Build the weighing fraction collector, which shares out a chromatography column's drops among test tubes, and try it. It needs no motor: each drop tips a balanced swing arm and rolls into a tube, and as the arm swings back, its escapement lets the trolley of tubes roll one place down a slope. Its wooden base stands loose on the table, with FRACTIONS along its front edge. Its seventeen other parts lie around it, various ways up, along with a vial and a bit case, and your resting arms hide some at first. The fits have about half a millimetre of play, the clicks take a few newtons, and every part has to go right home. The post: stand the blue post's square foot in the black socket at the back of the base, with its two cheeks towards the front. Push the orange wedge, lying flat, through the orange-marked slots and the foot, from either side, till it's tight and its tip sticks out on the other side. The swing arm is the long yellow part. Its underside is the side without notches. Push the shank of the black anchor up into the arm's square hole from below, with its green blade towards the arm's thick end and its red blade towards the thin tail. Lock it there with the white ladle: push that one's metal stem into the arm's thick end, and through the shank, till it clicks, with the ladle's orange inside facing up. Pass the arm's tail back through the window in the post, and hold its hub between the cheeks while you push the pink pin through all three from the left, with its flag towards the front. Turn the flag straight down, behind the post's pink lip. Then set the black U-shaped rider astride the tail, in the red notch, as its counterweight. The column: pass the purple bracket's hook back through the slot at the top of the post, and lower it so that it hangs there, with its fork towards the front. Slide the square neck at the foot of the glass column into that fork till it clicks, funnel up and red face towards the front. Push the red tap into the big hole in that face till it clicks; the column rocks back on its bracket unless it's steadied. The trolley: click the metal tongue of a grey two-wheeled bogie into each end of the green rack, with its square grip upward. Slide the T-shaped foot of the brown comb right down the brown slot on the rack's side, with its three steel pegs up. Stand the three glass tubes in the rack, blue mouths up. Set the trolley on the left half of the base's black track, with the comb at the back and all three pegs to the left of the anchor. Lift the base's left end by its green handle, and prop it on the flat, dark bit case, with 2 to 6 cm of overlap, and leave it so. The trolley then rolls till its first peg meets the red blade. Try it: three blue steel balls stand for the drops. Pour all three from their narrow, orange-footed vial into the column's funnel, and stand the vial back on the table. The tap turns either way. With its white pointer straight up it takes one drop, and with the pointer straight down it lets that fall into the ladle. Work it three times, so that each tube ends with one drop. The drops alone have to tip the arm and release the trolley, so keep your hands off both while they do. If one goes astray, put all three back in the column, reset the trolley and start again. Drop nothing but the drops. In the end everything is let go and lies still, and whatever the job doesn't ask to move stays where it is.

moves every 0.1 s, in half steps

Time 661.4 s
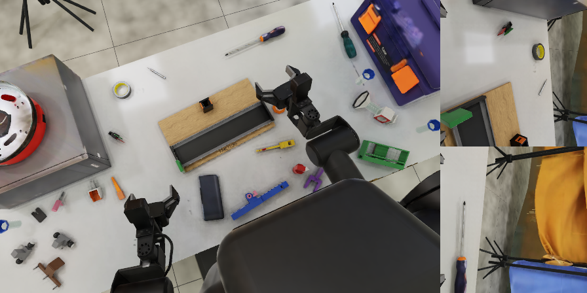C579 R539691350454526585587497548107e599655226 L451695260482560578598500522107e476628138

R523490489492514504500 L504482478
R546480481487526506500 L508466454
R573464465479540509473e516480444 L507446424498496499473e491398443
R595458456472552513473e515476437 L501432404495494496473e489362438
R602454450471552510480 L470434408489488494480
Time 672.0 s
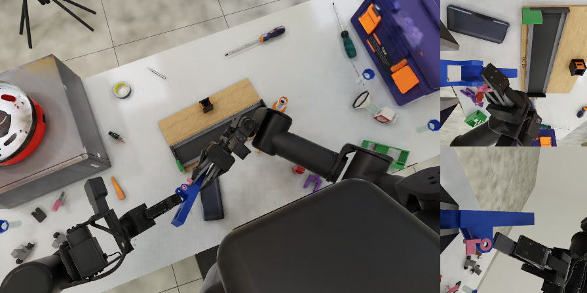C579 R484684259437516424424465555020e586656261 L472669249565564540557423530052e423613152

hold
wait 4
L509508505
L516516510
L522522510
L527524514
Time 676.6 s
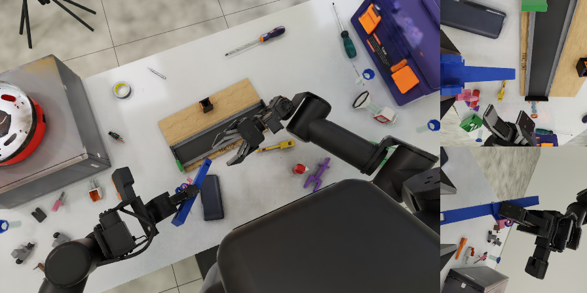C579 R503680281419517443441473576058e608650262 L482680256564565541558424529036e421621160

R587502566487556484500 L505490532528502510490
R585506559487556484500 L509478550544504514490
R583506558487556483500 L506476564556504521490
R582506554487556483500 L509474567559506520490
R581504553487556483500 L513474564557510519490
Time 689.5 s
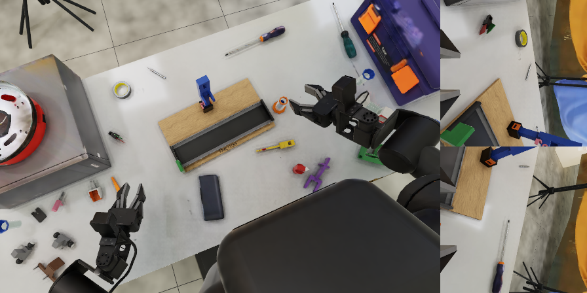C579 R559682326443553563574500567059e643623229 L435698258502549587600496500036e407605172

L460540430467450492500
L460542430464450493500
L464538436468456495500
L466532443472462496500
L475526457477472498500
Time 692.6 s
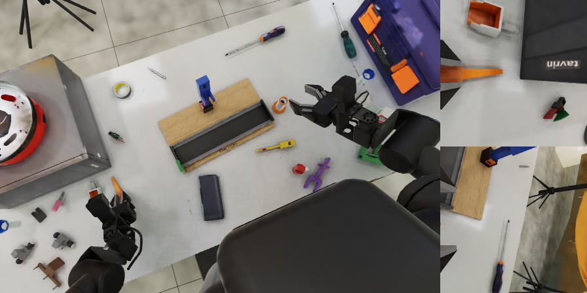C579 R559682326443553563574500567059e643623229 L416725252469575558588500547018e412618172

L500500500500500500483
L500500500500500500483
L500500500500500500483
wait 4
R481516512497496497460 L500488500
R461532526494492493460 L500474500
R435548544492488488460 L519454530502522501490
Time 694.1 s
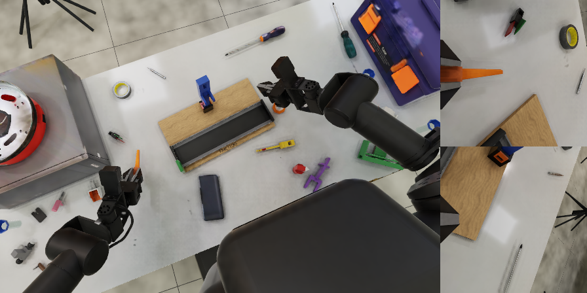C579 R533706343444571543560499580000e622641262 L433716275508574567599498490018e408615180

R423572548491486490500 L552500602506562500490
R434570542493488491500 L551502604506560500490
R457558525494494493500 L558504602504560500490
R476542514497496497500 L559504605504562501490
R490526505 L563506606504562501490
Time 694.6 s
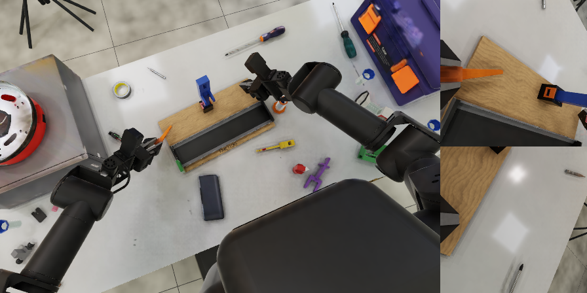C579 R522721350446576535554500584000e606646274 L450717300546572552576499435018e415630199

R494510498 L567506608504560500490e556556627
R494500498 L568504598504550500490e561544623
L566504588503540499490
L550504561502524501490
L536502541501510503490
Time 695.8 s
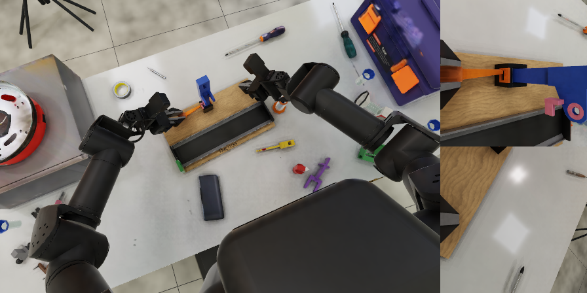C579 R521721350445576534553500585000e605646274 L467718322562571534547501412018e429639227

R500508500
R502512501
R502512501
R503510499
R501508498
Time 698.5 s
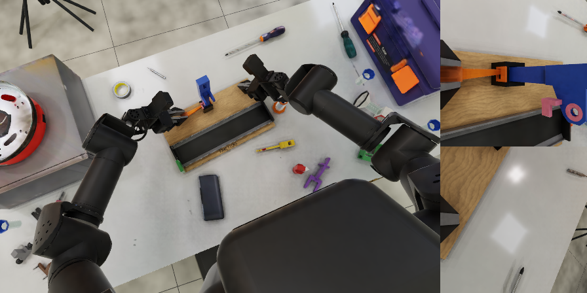C579 R521723351445576535553500585000e603646275 L469719322562571533547500412018e430639228

R507510494 L508498507
R507510494 L508498507
R507510494 L508498507
R507510494 L506498507
R507510494 L510498508
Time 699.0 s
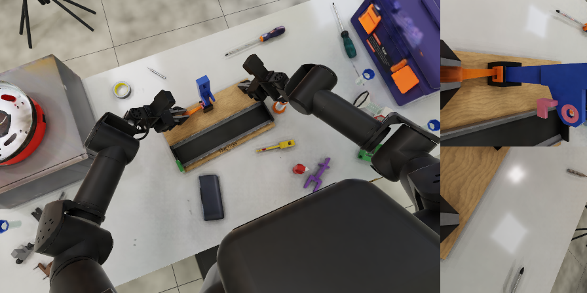C579 R521723351445576535553500585000e603646275 L471719323562571533546500411018e431640229

R507510494 L512498509
R507510494 L512498509
R507510494 L512498509
R507510494 L513498511
R507510494 L511498510
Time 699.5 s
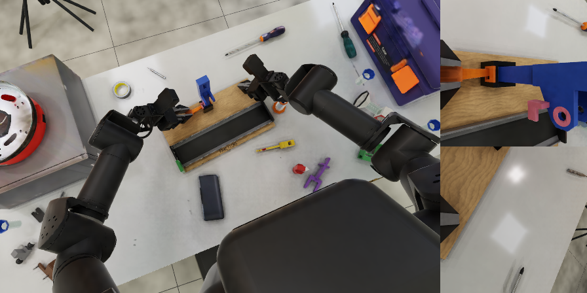C579 R521723351445576535553500585000e603646275 L474719324562571533546500411018e432640230

R507510494 L512498509
R507510494 L512498509
R507510494 L511498510
R507510494 L511498510
R507510494 L511498510
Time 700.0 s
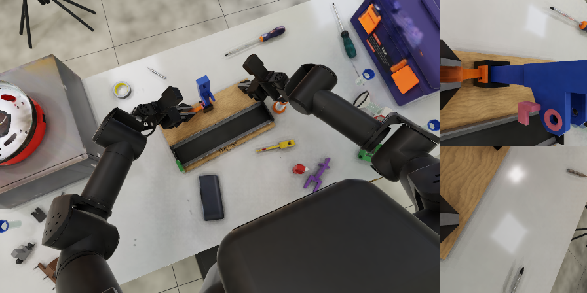C579 R521723351445576535553500585000e603646275 L476719326562571532546500411018e434640232

R507510494 L511498510
R507510494 L511498510
R507510494 L511498510
R507510494 L511498510
R507510494 L509498510
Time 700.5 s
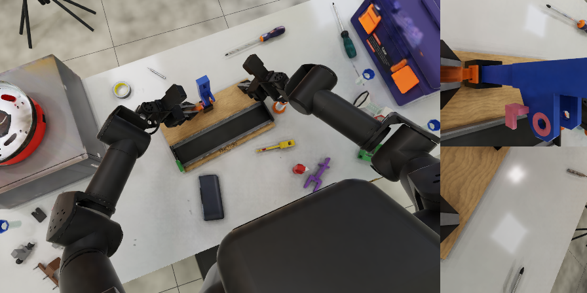C579 R521723351445576535553500585000e603646275 L479719327562571532546500411018e435641233

R507510494 L505498508
R507510494 L502498505
R507510494 L500498504
R507510494 L500498504
R507510494 L500498504
R507510494 L500498504
R507510494 L500498504
R507510494 L500498504
R507510494 L500498504
R507510494 L502498505
R507510494 L504498506
R507510494 L506498507
R507510494 L507498509
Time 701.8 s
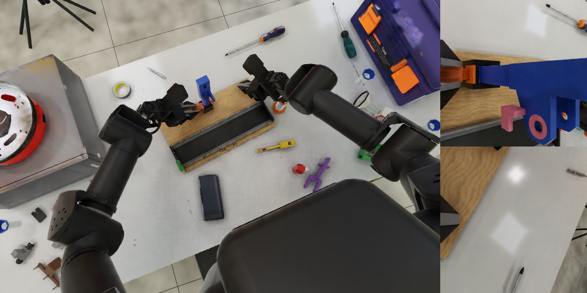C579 R521723351445576535553500585000e603646275 L480719328562571532546500411018e436641234

R507510494 L509498510
R505510493 L512496509
R505510493 L514496507
R505510491 L514496507
R505510491 L514496507
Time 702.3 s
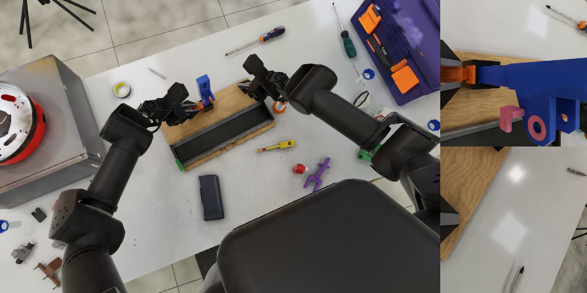C579 R521723352445576535553499585000e603646275 L480719328562572532547500412018e436641234

R505510491 L514496507
R505510491 L513496505
R505510491 L513496505
R505510491 L513496505
R505510491 L513496505
R505510493 L513496505
R505510493 L513496505
R505510493 L513496505501502498517
R505510493 L513496505501502498517
R505510493 L511496504503500499514
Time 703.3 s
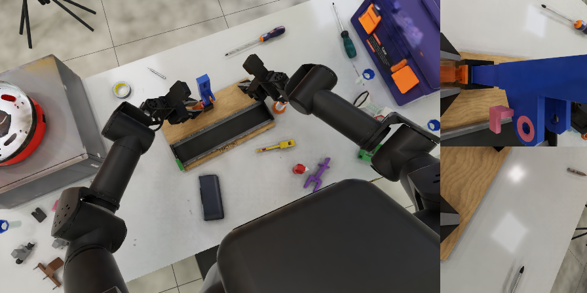C579 R521723352445576535553499585000e603646275 L482719330562571533546500411030e437641235

R505510493
R505510493 L502502494
R505510493 L500504494
R505510493 L501504496
R505496493 L489496490
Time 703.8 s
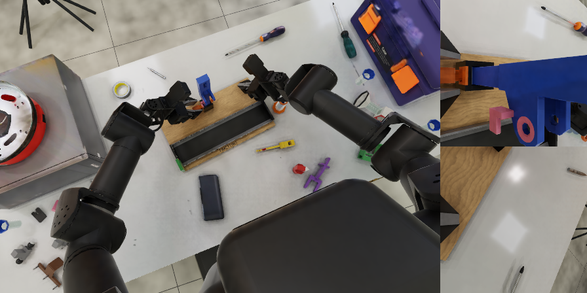C579 R521723351445576535553500585000e604646274 L481718330562571534547501412033e436640234

R507482494499502497500 L474488484497500501500
R514450492502504501500 L458470474
R517420495505504504500 L453450470500504500500
R543410482508508507540 L437442456502514505517
R564408464512514513540 L425438445503522510517
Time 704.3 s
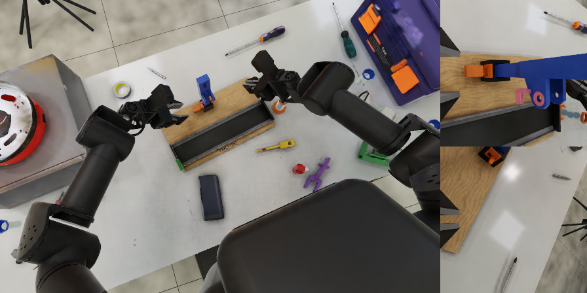C579 R527708346445573540558499582019e615643268 L468708321561573530541502409043e424635226

R584420450512516513540 L414442438506530513511
R587426444512516513531 L413450434507536515500
R588430445512516513519 L414462428508542520500
R590434441512516513508 L412464425509546522500
R587442444512516513500 L411470423508548524500
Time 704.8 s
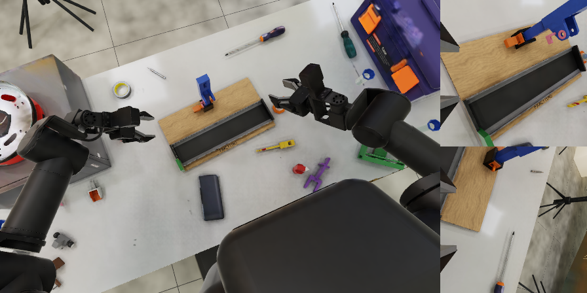C579 R548689333443560556569499572059e637632245 L446696303556582513503514401049e411623216

R581450447511514510500 L409474424508550524500e476470472
R561464461506510507500 L411478423508552524500e483476477
R544476474504508506500 L412480425508552524500
R521484489503504503500 L412484425508552524500
R507494498 L414484428510552525500
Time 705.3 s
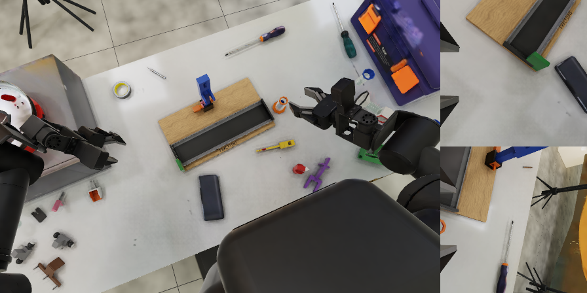C579 R559683325444555562574500567059e643622230 L424691283538593497452517414049e406616211

R500492504 L413492423508552524500
R500492506 L414496426508552524500
R500492506 L416504427508550524500
R498492506 L419508430510550525500
R499492504 L431522438508544520500
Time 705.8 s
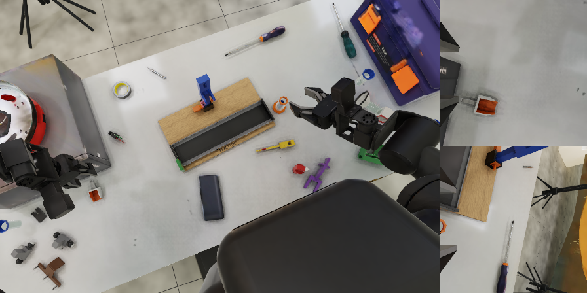C579 R559683325444555562574500567059e643622230 L401693264512599493415507448049e403610206

R499492504 L445532446505536515500
R498492506 L463548456504528512500
R500492506 L473558462503522510500
R500494506 L490554475500512504500
R500492506 L499544485
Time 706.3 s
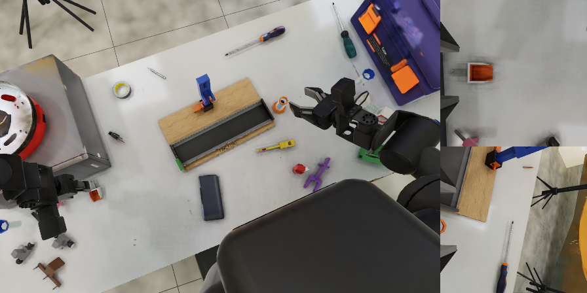C579 R559683325444555562574500567059e643622230 L393704256502600495406501466049e403611201

R499492504 L502526494
R500494506 L502512494
R500494506 L500504496
R500494504 L501502496
R500492504 L501502496
R498492506 L501502496
R498494506 L501502496
R498494506 L501502496
R498492506 L501502496
R498492506 L501502496
R500494504
R498492506
R498492506
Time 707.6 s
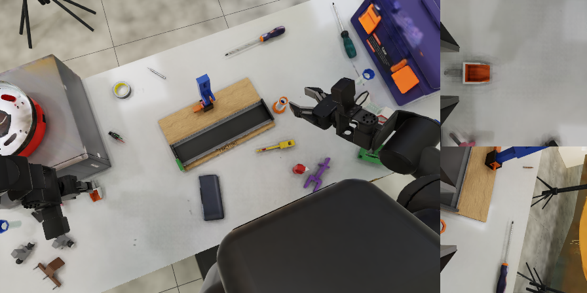C579 R559683325444555562574500567059e643622230 L393707255503600495406501466049e404612201

R500494504
R500492506
R498492506
R500494506
R500494506
R498492506
R498492506
R500492506
R500492506
R498492506
R498492506
R498492506
R498492506
R500492506
R500494504
R501496503
R499496502
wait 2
L500516500
L503532499
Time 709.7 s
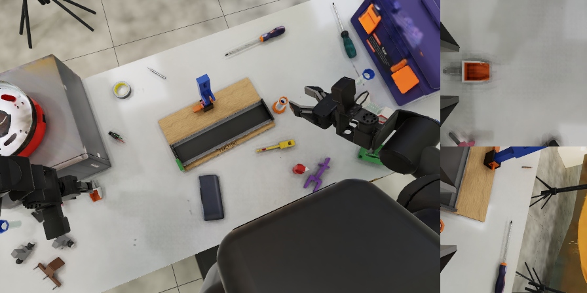C579 R559682325443554562574500567059e643622230 L393709255502600495406500466049e404613202

L508546496
L507552494500502500500
L507552494
L505544493
L503536497
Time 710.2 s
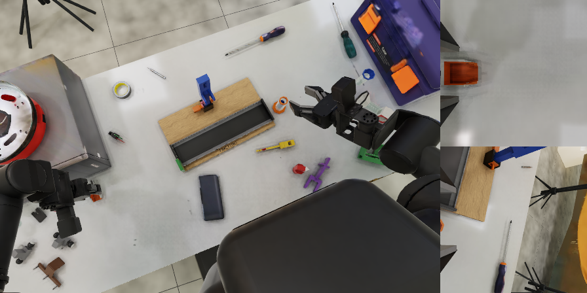C579 R559682325443554562574500567059e643622230 L394721254502600495406500467049e406617204

L503524499
L503520499
L501518498
L503518499
L503514499
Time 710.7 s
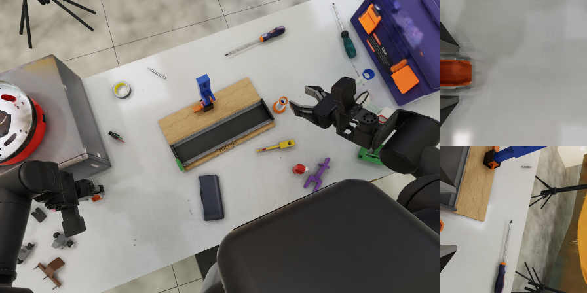C579 R559682325443554562574500567059e643622230 L394725254502600495406500467049e407619205

L503514499
L502510501
L502510501
L500512500
L502508501500500500460
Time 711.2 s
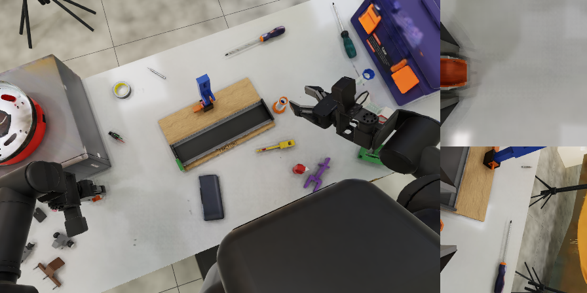C579 R559682325443554562574500567059e643622230 L394728253502600495406500467043e408621206

L502502501500500500460
L502500501500500500463
L501500503500500500467
L501500503500500500467
L501500503500500500467
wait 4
L500488500
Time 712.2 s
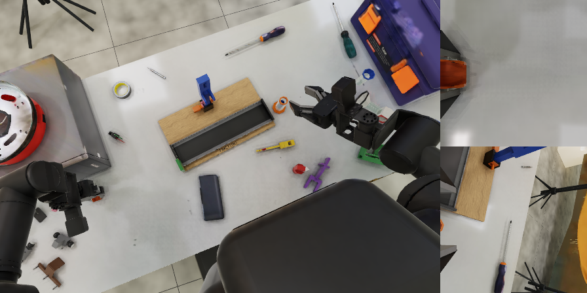C579 R559682325443554562574500567059e643622230 L394728253502600494406500467034e408620205

L500476500
L515456499500488500490
L532442501500478500490
L551454495500466500490
L566470494502456501490
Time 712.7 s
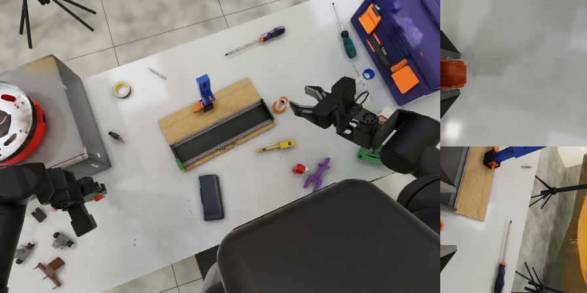C579 R559682325443554562574500567059e643622230 L401717254502600495413499452034e406617199

L582484485501450498490
L587488485499446497490
L589494484498446499490
L588498486498450499490
L591500484499450497490
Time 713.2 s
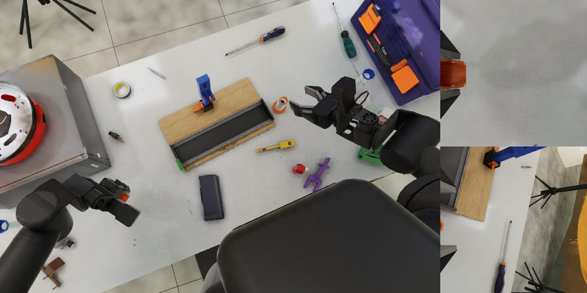C579 R559682325443554562574500567059e643622230 L424715252504600497452500412034e406614185

L588500488501450498490
L590500488501450498490
L591502489499448497490
L598508489500446496490e542568477
L602514490501446496490e558586476
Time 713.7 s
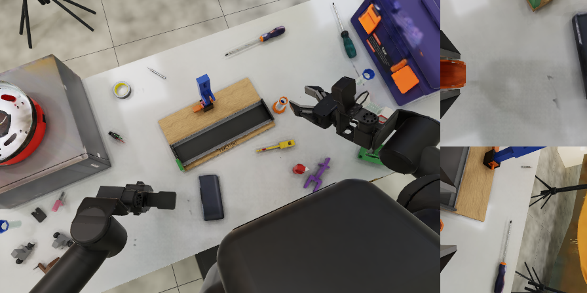C579 R559682325443554562574500567059e643622230 L445716250504600500500500400034e412623180

L595524490501448496490
L586532491500452496490
L560538492499470497490
L534538495499486497490
L509524499500494500490
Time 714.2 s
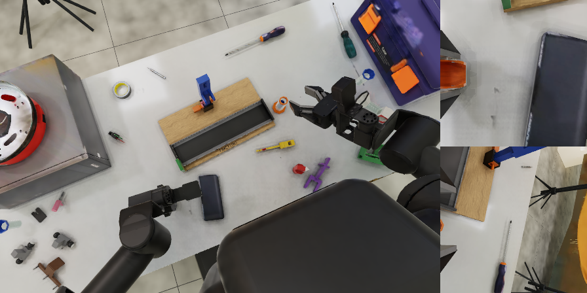C579 R559682325443554562574500567059e643622230 L460723249506600502529500404034e425638179

L503508499
hold
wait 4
L499506502
L499510502
L500510500
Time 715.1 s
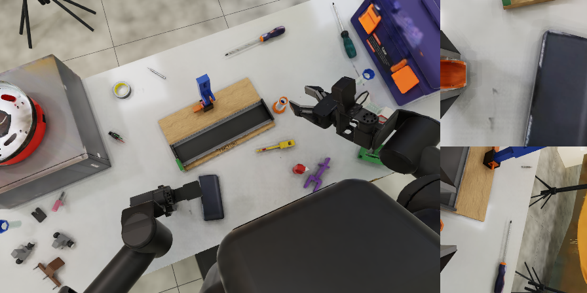C579 R559682325443554562574500567059e643622230 L460725249506600502530500405034e426639179

L500510500
L501512503
L501510503
L502506501
L499504502
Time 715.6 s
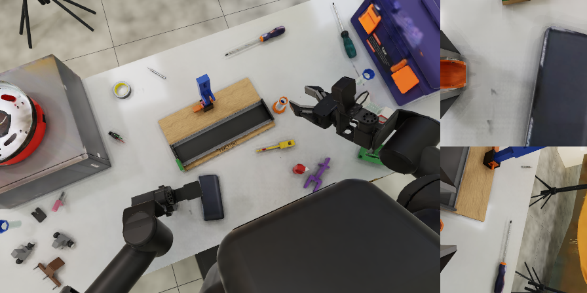C579 R559682325443554562574500567059e643622230 L460728249506600502530500405034e427640179

L499504502
L499504502
hold
L500500500
hold
L500498500
hold
L500498500500500500517
L498500499500500500517
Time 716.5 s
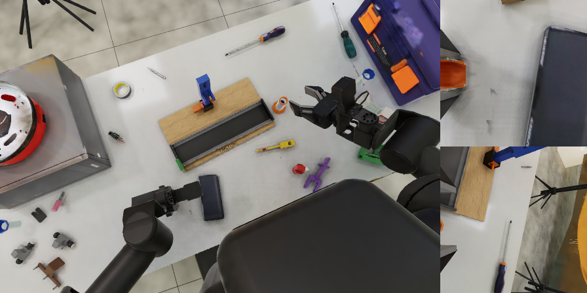C579 R559682325443554562574500567059e643622230 L460728249506600502530500405040e427640179

L498500499500500500515
L497500501500500500505
L499498502
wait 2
L497488501
L497476501
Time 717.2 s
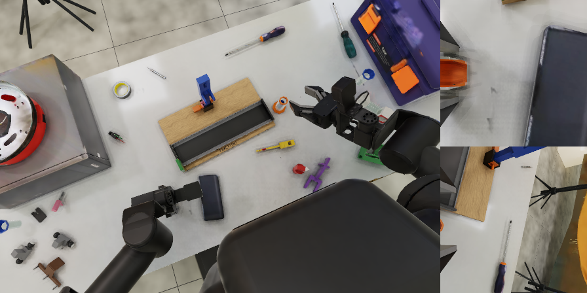C579 R559682325443554562574500567059e643622230 L460727249506600502530500405049e427640179

L495460502
L496448500
L467444533501514513476
L443446562504526525476
L428460586506532530483
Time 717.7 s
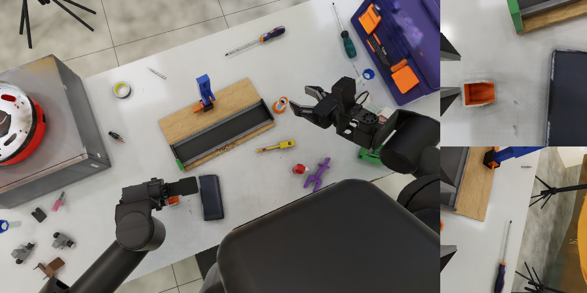C579 R559682325443554562574500567059e643622230 L452714256495600503518504402028e421636184

L423474589505534532495
L419482592505532534500
L420484590505532534500
L422486591503534533500
L420488590503534533500
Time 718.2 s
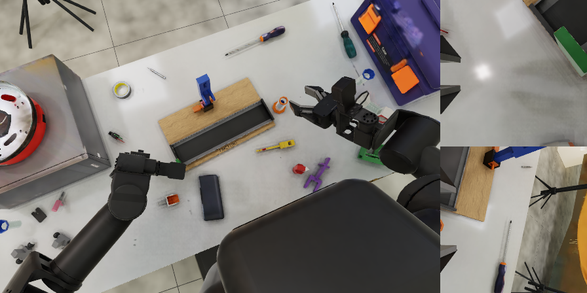C579 R559682325443554562574500567059e643622230 L433710279467594512484507402026e417634198

L422490591505534534500
L422492591505534534500
L429492583503530531500
L434492576502526529500
L452496555501520520500
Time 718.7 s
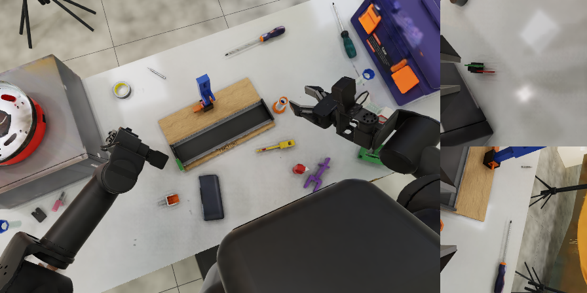C579 R559682325443554562574500567059e643622230 L415709299449582527456502410026e416632209

L467496539501514513500
L482498519502506507500
L495498507
hold
hold
L491512507
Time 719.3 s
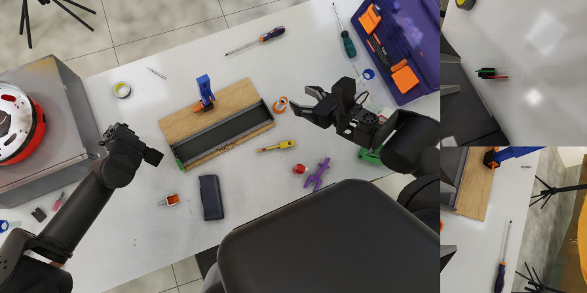C579 R559682325443554562574500567059e643622230 L412708302446579530452500412026e416632211

L483524511
L476534514
L472540517
L471540515
L474534512
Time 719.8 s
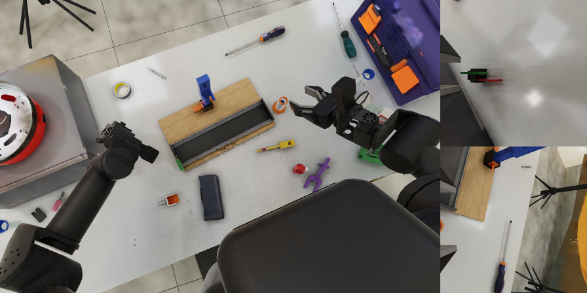C579 R559682325443554562574500567059e643622230 L406717306446579530452501412026e419634215

L479526509
L487518506
L490514505
L492514505
L492512505
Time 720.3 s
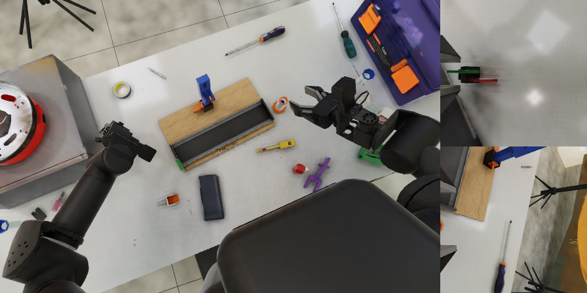C579 R559682325443554562574500567059e643622230 L402723308446579530452501412026e421636218

L492510505
L492510505
L494506504
L497506503
L494508504
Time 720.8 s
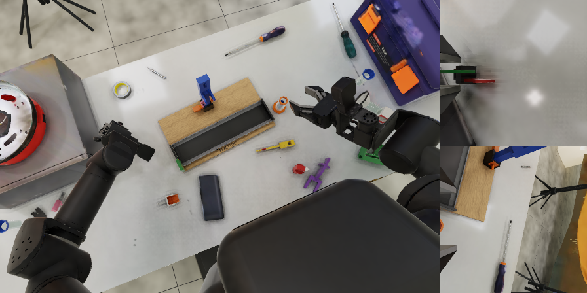C579 R559682325443554562574500567059e643622230 L401725309446579530452501412026e422636220

L497506503500500500475
L497502501500500500475
L499500502500500500486
L499498502500500500488
L500498500500500500488
L500500500500500500488
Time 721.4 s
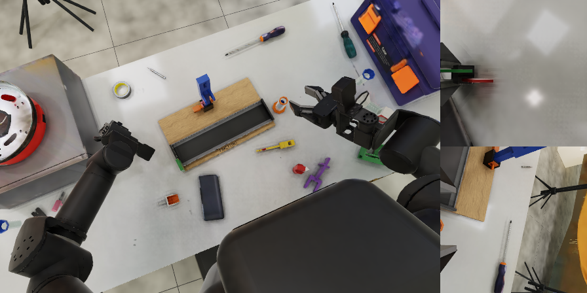C579 R559682325443554562574500567059e644622230 L401725309446579530452501412013e422636220

hold
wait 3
R489490490506488502500 L500486500
R478480479509474505500 L499474502
R468476465511458506474 L540454500499498487490
R461472456514448507474 L580438497497494473490
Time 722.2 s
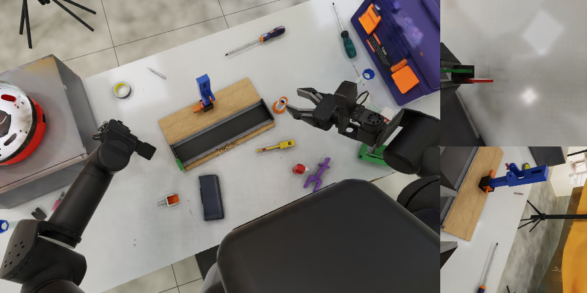C579 R553676320427546550556498583044e646619232 L406719308451583527454502411013e420635218

R458472453514446507483 L606440501498494465490
R456474452514446507500 L612450497497492461490
R449474453514444507500 L615454493497492456490
R444472454514444507500 L615454495497490456490
R439476458514450507500 L615456495497490456490
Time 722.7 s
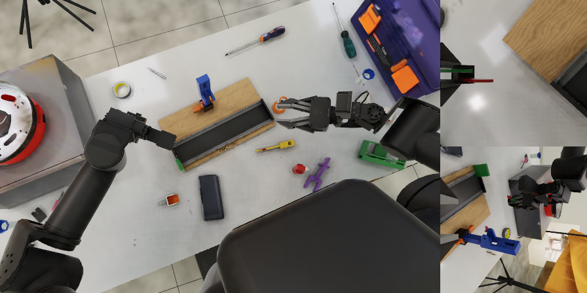C579 R539669306407535512509488599034e647618243 L436707307483596521465514407013e419634216

R435482463514454507500 L619458495498490454490
R444492477509470505500 L617460494498490454490
R456500492506486502500 L619460495496490454490
R476502495502494501500 L620460493496488454490
R492500499 L620460493496488454490e540538491
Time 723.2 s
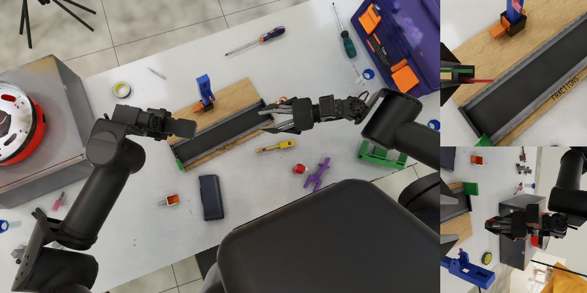C579 R528667301405532496490482598034e643624250 L464697305519597517481521404013e424639215

L621462491496490452490e546540491
L620462493496490452490
L617462494495488451490
L620462493495488451490
L607466493495490456490
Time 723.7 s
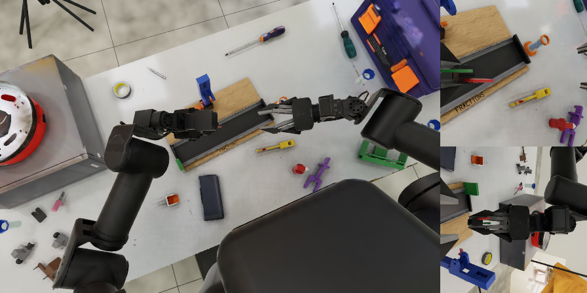C579 R528667301405532496490482598034e642624250 L498687303560578517502520402013e437650213

L599470492496492460490
L570478496498492471490
L551484495499494480490
L524490498500496489490
L507496498
